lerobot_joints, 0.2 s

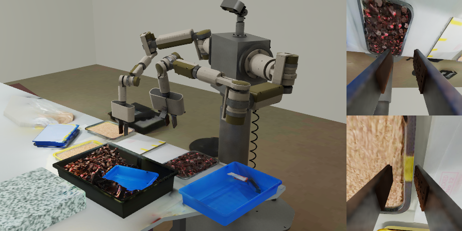R joints -18 51 -91 -106 -80 24, 506 -327 29, 1 -3 -100, -50 86 -3, 30. L joints -6 60 -99 -115 81 -107, 388 126 231, -24 -30 -92, 64 -76 7, 30. Camera 940 1678 870, -32 -88 -34, -94 34 0
{"right_j1.pos": -18.0, "right_j2.pos": 51.4, "right_j3.pos": -91.0, "right_j4.pos": -106.1, "right_j5.pos": -80.2, "right_j6.pos": 23.7, "right_grip.pos": 36, "left_j1.pos": -6.0, "left_j2.pos": 59.5, "left_j3.pos": -99.5, "left_j4.pos": -115.2, "left_j5.pos": 81.0, "left_j6.pos": -106.9, "left_grip.pos": 36}

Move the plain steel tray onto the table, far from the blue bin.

{"right_j1.pos": -16.4, "right_j2.pos": 50.8, "right_j3.pos": -92.2, "right_j4.pos": -104.9, "right_j5.pos": -81.3, "right_j6.pos": 24.1, "right_grip.pos": 36, "left_j1.pos": -6.0, "left_j2.pos": 59.5, "left_j3.pos": -99.5, "left_j4.pos": -115.2, "left_j5.pos": 81.0, "left_j6.pos": -106.9, "left_grip.pos": 36}
